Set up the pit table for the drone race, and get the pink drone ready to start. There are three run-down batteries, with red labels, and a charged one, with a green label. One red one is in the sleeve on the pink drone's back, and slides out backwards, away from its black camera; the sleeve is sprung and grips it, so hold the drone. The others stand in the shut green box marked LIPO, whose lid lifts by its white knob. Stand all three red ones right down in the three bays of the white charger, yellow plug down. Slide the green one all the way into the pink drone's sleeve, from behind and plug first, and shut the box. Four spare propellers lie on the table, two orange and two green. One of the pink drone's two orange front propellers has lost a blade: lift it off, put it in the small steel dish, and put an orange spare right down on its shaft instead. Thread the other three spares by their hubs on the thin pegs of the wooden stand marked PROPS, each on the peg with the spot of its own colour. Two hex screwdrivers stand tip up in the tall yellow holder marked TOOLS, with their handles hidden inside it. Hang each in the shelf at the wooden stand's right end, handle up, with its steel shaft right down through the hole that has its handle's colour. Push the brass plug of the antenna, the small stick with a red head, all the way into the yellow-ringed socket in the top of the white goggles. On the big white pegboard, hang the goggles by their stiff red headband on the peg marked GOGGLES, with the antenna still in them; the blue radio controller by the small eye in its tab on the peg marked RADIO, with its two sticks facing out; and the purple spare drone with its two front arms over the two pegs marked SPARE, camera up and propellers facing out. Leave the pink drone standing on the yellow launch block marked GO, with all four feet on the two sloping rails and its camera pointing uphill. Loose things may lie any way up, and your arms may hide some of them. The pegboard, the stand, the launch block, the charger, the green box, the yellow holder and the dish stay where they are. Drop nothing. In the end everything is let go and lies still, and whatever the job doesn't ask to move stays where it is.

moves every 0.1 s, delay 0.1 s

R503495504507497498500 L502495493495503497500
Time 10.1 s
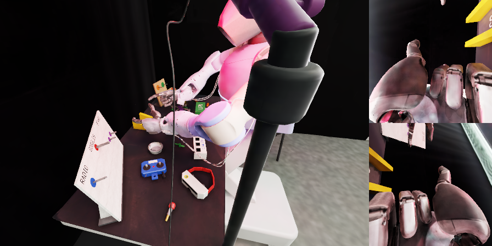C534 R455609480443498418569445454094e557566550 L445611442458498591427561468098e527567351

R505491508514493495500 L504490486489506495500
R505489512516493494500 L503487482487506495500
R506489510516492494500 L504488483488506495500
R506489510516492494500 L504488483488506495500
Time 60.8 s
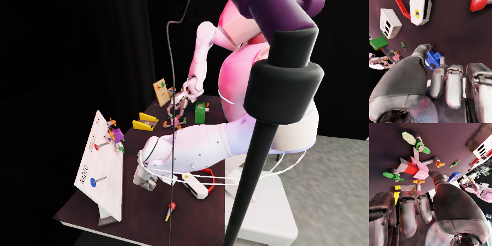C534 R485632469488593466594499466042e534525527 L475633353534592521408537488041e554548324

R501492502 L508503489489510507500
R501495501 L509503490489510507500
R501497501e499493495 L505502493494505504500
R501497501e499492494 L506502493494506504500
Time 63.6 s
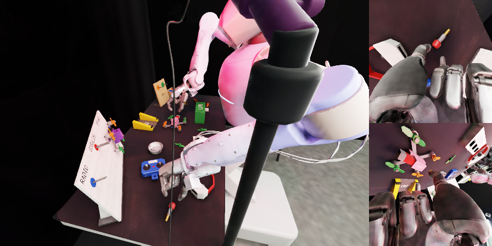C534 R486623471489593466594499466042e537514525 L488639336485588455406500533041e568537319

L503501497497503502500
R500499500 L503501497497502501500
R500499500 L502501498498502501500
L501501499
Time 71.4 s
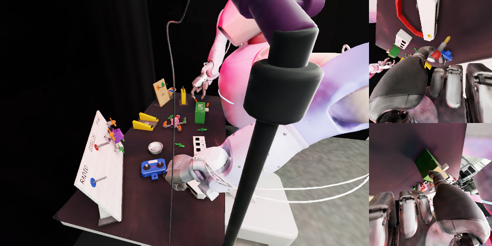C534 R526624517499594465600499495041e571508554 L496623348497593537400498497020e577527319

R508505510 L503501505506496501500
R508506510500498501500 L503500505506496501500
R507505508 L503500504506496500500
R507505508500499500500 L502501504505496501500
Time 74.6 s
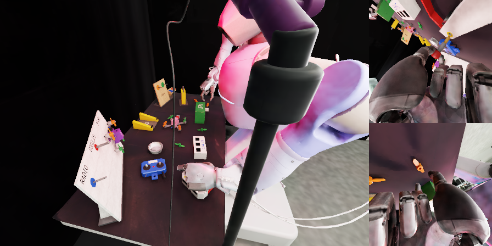C534 R545639539503594465600500509041e584521564 L501626359469566568408499460020e574533318

R502502502 L500500502
R502502502500499500500 L500500502501499500500
R502501503 L501500502502498500500
R502501503 L501501501
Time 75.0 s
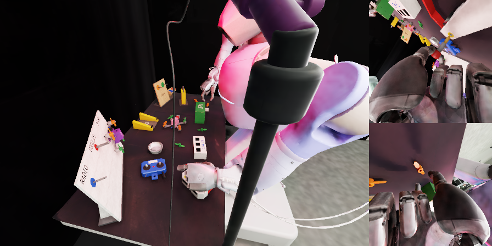C534 R546640540504594465600500510041e584522564 L501627359467564569409500458020e574534318

R503502503 L501501502501499501500
R501501502
hold
hold
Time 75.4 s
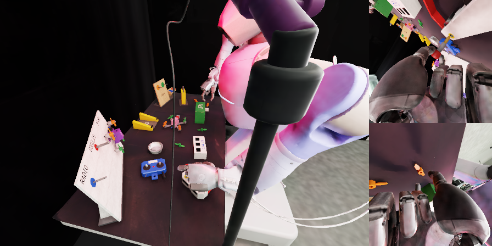C534 R546640540504594465600500510041e584522564 L502627360466563570410499457020e573534318

hold
L498500500500501500500
L497501500499503500500
L497501500
L499501500
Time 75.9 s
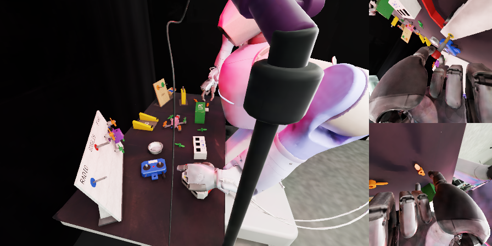C534 R546640540504594465600500510041e584522564 L501627360468564570409499459020e573535318

L500502500
L500503499
L500504499
L500504500
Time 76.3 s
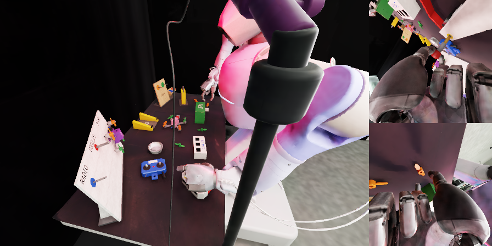C534 R546640540504594465600500510041e584522564 L501628359468564570409499459020e572536318

L500503500
L500504500
L500504500
L500504500
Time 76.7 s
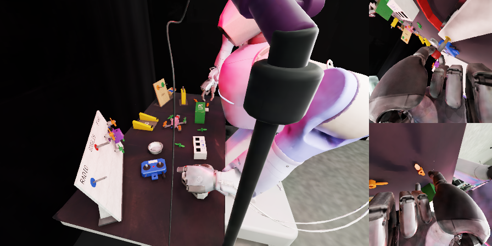C534 R546640540504594465600500510041e584522564 L501630359468564570409499459020e571537319

L500503500
L500503500
L500503500
L500504500
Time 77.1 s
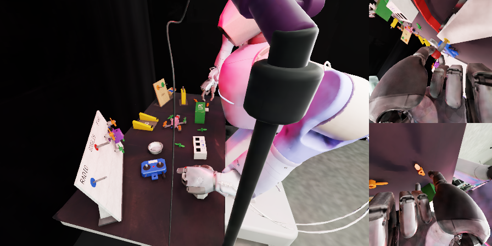C534 R546640540504594465600500510041e584522564 L501631359468564570409499459020e570538319

L500503500
L500503500
L500504500
L500504500
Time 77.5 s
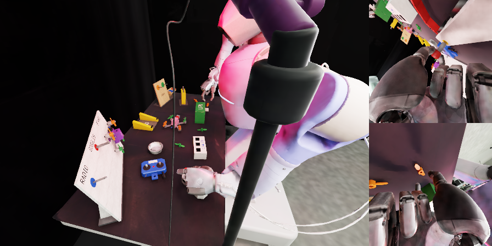C534 R546640540504594465600500510041e584522564 L501632360468564570409499459020e569538319

L500503500
hold
hold
hold
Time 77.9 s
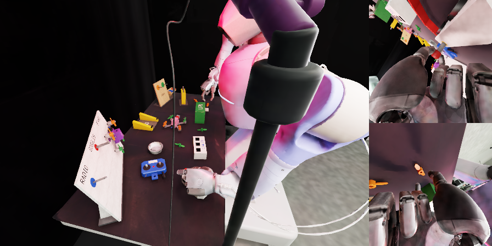C534 R546640540504594465600500510041e584522564 L501633360468564570409499460020e568539319

hold
L500500500500500500514
L500500499500500500507
L500500499500500500513
L500499500500500500511
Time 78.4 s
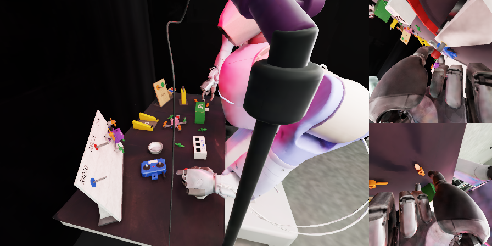C534 R546640540504594465600500510041e584522564 L501633359468564570409499459028e568539319

L500499500500500500506
hold
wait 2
R501506498
R501512497
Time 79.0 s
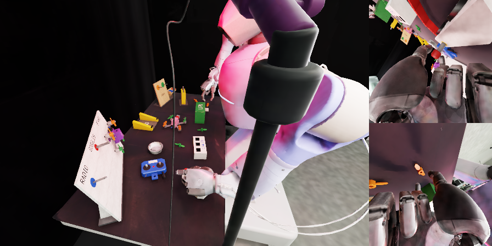C534 R546642540503594465599500510041e585524565 L501633359468564570409499459033e569539319

R501513497
R501513497
R501513497
R501508498e514511504
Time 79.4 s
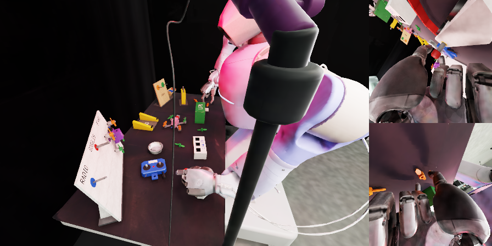C534 R547646539503594465599500510041e587529566 L501633359468564570409499459033e569539319

R501504499e514507503
R500503500
R500504500500501500475
R500504500500501500475
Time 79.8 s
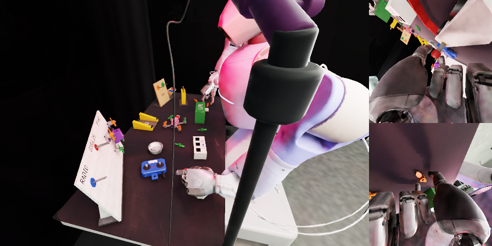C534 R547648538503594465600501510019e591532567 L501633359468564570409499459033e569539319

R501503500501500499485
R501501501501500499495
R501501501
hold
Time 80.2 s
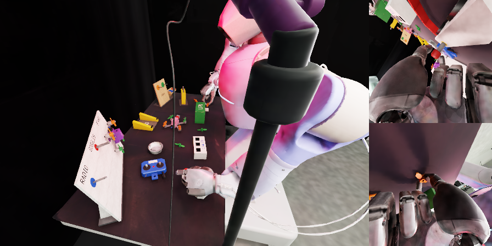C534 R546648538503594465599501510014e590530566 L501633359468564570409499459033e569539319

hold
R501491501500500499505
R501481501
R499477501
R500477500
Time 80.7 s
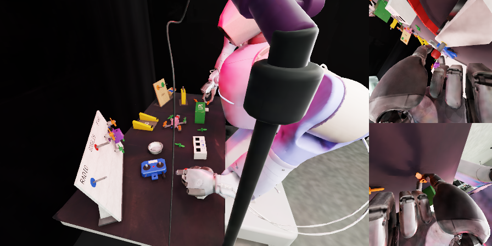C534 R547641538504594465600499510014e587525565 L501633359468564570409499459033e569539319

R499487500
R499497501
hold
hold
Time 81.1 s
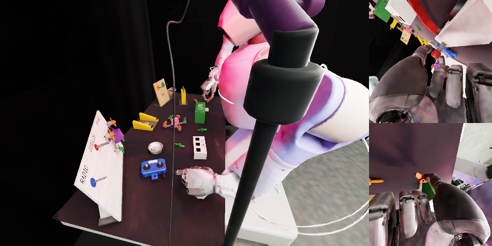C534 R547639538504594465599500510014e584519563 L501633359468564570409499459033e570538319

R489492499506496501500 L502488494499501500500
R477484499512492502500 L505476488499503499500
R478485500511492502500 L500480494497509496505
R484490500508494501500e481483488 L494488504496515493505
R487492500507496500500e482485488 L494494506497511495507
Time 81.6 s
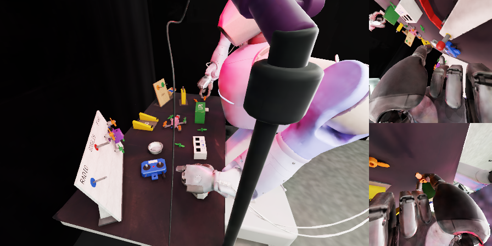C534 R538633538504598480598500521014e579513559 L501625358482568571404503473037e574533318

R488492500506496501500 L496497504498506497505
R489492500506496501500 L497499504499506497500
R489492500507496500500 L496499504499506498500
R489493500507496500500 L497498505499506498500
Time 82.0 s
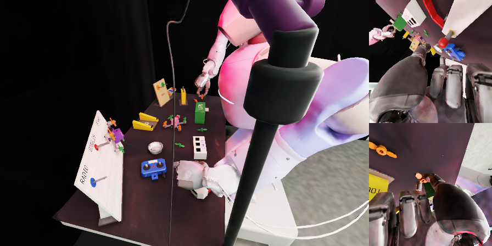C534 R533629538504600491596499527014e573507555 L499624360493571571402507483041e574533318

R492495500504497501500 L498499503499504498500
R492495500504497501500e489492490 L497499502499504498500
R490493500505496500500e486490487 L497499504499505498500
R489492500506496501500 L497499505498506498500
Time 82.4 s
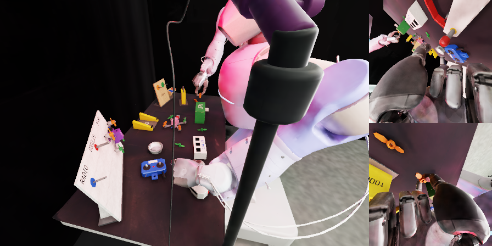C534 R529627538503600497595498532014e570504551 L498624361499572570401510489041e573534318

R489493500506496501500 L497499504498506497500
R488493500506496500500 L496498504499506497500
R492495500504497500500 L497499503499504499500
R492495500504497501500e489492487 L498499504499504498508
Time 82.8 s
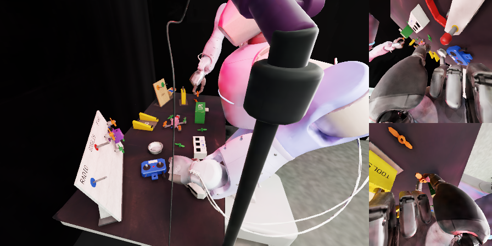C534 R524624538502600505593496537014e566500546 L497624363508573567401514497042e571535319

R490493500506496501500e487490484 L497499504498505497508
R489492500506496501500 L496499504497506497505
R489493500506496501500 L497499505497506497500
R489494500506496501500 L497498504498505497500
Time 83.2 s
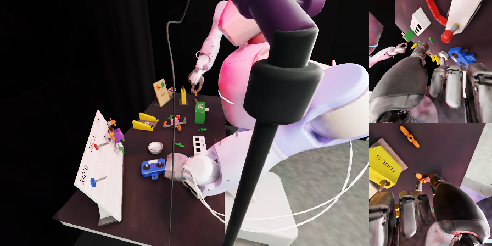C534 R520621538500599514590494542014e562497540 L496623365517575563402518505048e570536319

R489493500506496501500e489493484 L498499503497504496505
R488493500506496501500e488493482 L499499502495504496505
R488494500506495501500 L499499502495503497500
R488494500506495501500 L499499502495503497500
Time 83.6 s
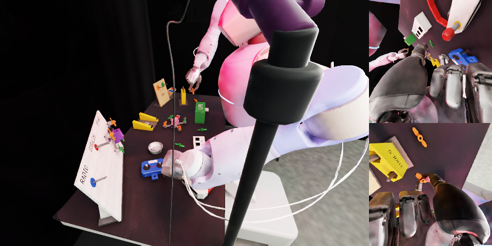C534 R515618537497597522587492548014e559494535 L495623365525578557403524508052e569537319

R489494500505496501500 L499499502496503496500
R489494501505496501500 L500499501495501497500
R487495501506495502500e489496482 L502499499494499498500
R487495500506495502500e488496480 L502499498494498497500
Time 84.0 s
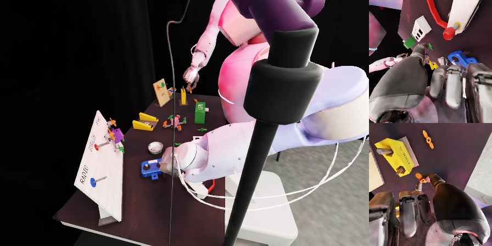C534 R510616537494596529584490553014e557493531 L496622366528581551405529507052e569537319

R487495500506495502500 L502500498493498497500
R488495500505495502500 L502500498494499498500
R489496500505495501500 L503500497495498498505
R487496500506494502500 L503500497494496499505
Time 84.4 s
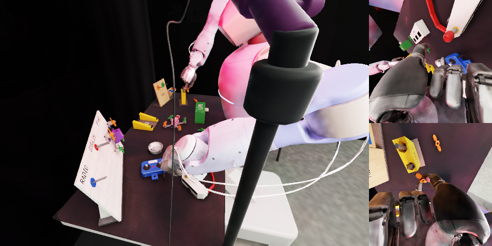C534 R504614537488592536580487559014e553492524 L497623365530585544406533501055e571535319

R486496500506494502500 L503500496494496499500
R487496501505495502500 L503500496494496498500
R488497501505495502500e492500487 L503500497495497499500
R488498500505494502500e492501487 L504500497495497499500
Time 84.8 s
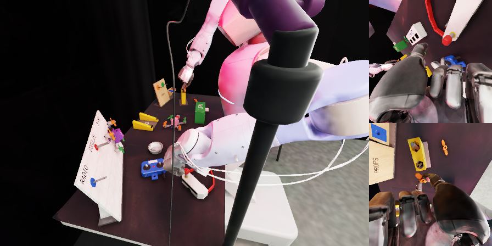C534 R499612537482589542575485564014e550492520 L498623363530588538406535493056e573534318

R487498499505494502500 L504500496495496499500
R486497499505494503500 L503500496495496499500
R486497500505494503500 L503500496495496500500
R491499501503496502500 L503500498497497500500
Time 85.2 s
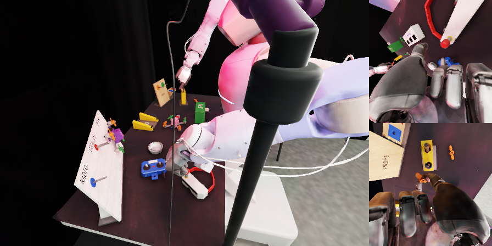C534 R494611537475586545570483570014e548492517 L499623362528590533407535485056e575533318

R490499501504495502500 L503500498497497499500
R487499500505494502500 L503501497495496499500
R486499500505493503500e498503503 L503501496495495500500
R486499500504493503500e499503506 L504500496495496500500
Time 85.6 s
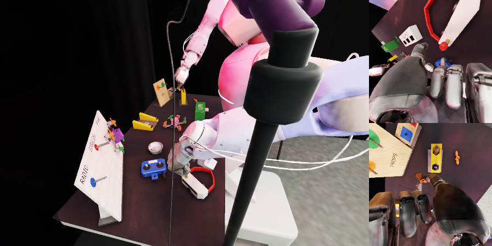C534 R488611537467581548563481575014e546494516 L501623360527592528409534477056e577532318

R490499500503496502500 L503500497497497499500
R490500500503496502500 L503500497497497499500
R487500501504494503500 L503501497495496500500
R487500500504493503500 L504501497495496500500
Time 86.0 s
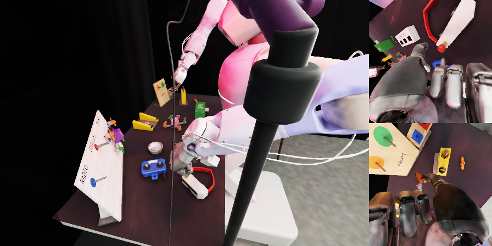C534 R483611537460577549557479579014e545495517 L502623359526594523410533470056e578531318

R486500499504493503500e499504506 L504500496495496499500
R490500500503495502500e501503509 L503500497497497499500
R491500501503496502500 L503501498497497500505
R488500500504494502500 L503501497495496500505
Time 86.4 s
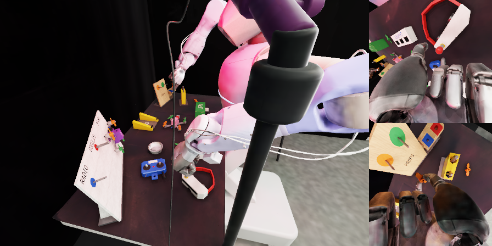C534 R479611537454574549552477582014e544497517 L503623357526595520412531464058e578530318

R486500500505493503500 L504501496495496499500
R487500500504494503500 L504500497496496499500
R490500500503495502500e499504505 L503500498497497499500
R491500500503495502500e499503505 L502501498497497500500
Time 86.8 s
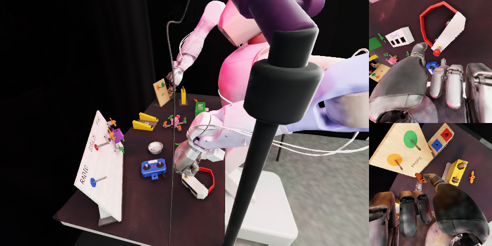C534 R474611536447570549545474586014e542499517 L504623356526595515415530458060e579530318

R491500501503496502500 L502501497497497500500
R491499500503496502500 L503500498497498499500
R492499500502496502500 L503500498497498499500
R492500500502497502500 L502501499498498500500
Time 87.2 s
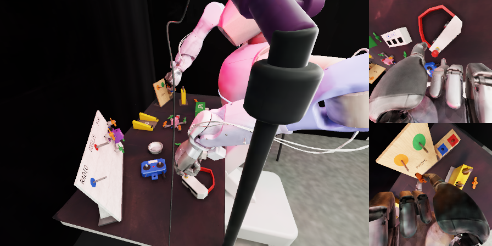C534 R470611536442566548540472587014e541500517 L505624355526596511416528453060e579530318

R493500500502497501500 L501501499498498500500
R494500500502497501500 L502501499
R495500500502497501500 L502500499498498500500
R496500500
